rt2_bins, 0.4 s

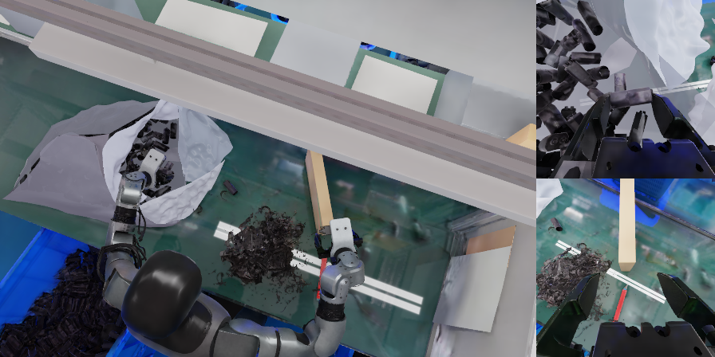R 323 -258 185, 54 32 -78, 49 -87 -1, 81. L 331 298 58, 56 -9 -82, -15 -99 1, 53. Camera 113 -166 1181, 28 13 -95, 39 -92 -1

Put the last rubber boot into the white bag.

0 128 128 128 128 128 128 0 128 128 128 127 128 128 46
